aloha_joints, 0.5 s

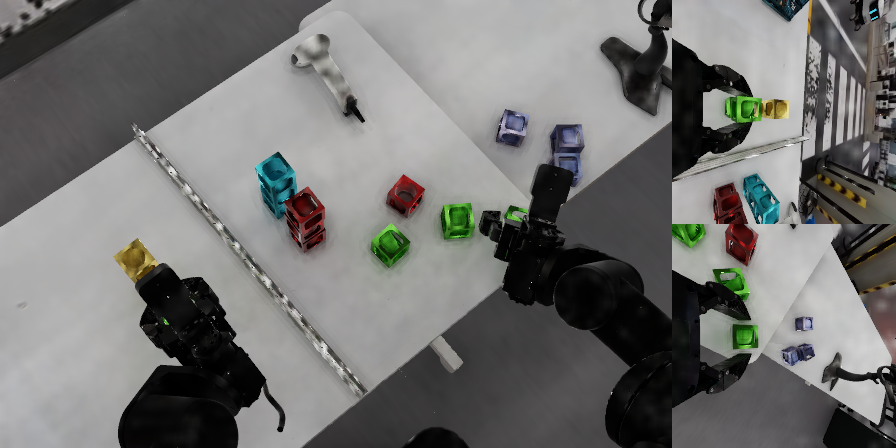R joints 25 -27 -9 -107 -76 20 -60, 298 -496 33, 31 -48 -82, -84 -55 0, 66. L joints -25 13 -46 -91 62 34 61, 530 17 117, 70 1 -71, 2 -100 0, 44. Camera 153 16 1167, 28 -23 -93, -64 -77 0
[-0.444, 0.222, -0.809, -1.588, 1.074, 0.591, 1.063, 0.46, 0.436, -0.473, -0.164, -1.862, -1.319, 0.342, -1.044, 0.69]

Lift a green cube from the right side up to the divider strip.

[-0.461, 0.239, -0.844, -1.577, 1.090, 0.555, 1.067, 0.70, 0.421, -0.468, -0.149, -1.827, -1.302, 0.331, -1.026, 0.00]
